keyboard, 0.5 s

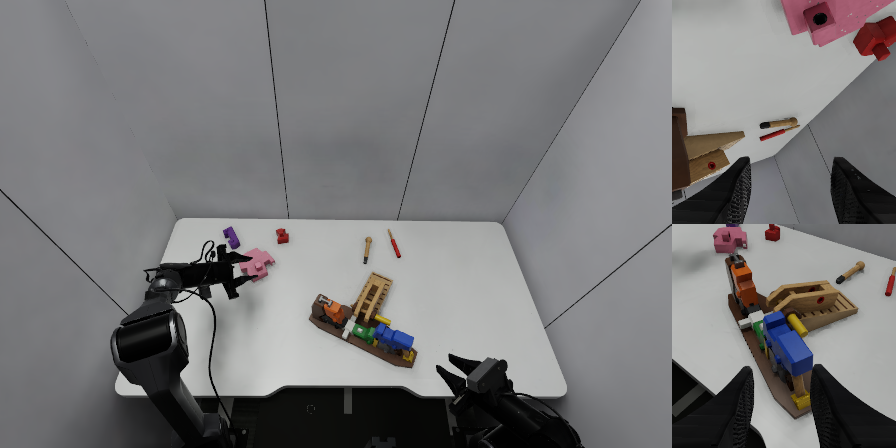R 256 753 235, -55 45 71, 79 0 62, 29. L -219 822 512, 66 57 49, -33 -37 87, 43. Camera 970, 2 77 63, 100 -2 0

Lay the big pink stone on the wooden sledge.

L> a27 f39 w23 k6 q6 l6 x1
